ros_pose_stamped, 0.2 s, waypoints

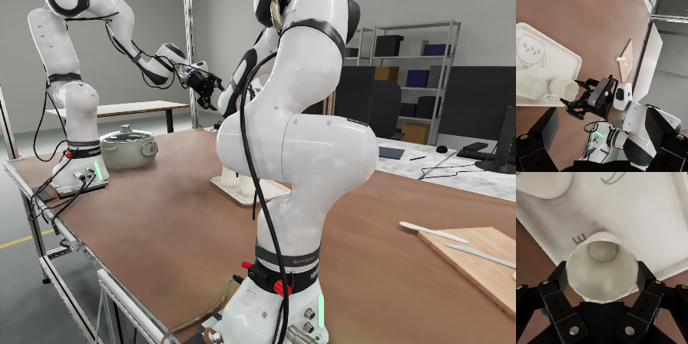R 380 -33 78, 0 0 -100, 72 -69 0, 79. L 466 226 328, 13 -86 -49, 22 -46 86, 88. Camera -379 -819 469, 68 66 -33, 70 -72 0
right_pose: {position: {x: 0.3795, y: -0.0332, z: 0.0784}, orientation: {x: 0.919, y: 0.394, z: -0.001, w: 0.001}}
right_gripper: {position: 0.0786}
left_pose: {position: {x: 0.4665, y: 0.2263, z: 0.3284}, orientation: {x: 0.854, y: 0.130, z: 0.001, w: 0.504}}
left_gripper: {position: 0.0879}

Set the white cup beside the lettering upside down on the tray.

right_pose: {position: {x: 0.3842, y: -0.0300, z: 0.1297}, orientation: {x: 0.919, y: 0.394, z: -0.005, w: -0.024}}
right_gripper: {position: 0.0384}
left_pose: {position: {x: 0.4665, y: 0.2263, z: 0.3284}, orientation: {x: 0.855, y: 0.130, z: 0.001, w: 0.503}}
